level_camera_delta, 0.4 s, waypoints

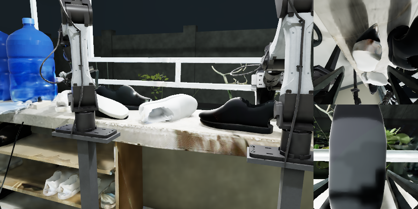R 483 121 1030, 31 47 82, 94 -2 -34, 95. L -301 125 1036, 34 94 4, 46 -21 86, 98. Camera 241, 0 18 98, 100 0 0

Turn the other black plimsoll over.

R471473432497498502501 L526544501501501499500
